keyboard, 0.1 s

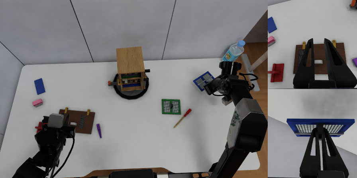R 368 805 404, -3 87 49, -84 24 -49, 8. L -280 698 205, -2 44 90, 98 18 -6, 19. Camera 879, -1 91 42, 100 1 0

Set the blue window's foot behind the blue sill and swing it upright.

R> a10 r4 s5 i1 q2 l4 x8 L> x1
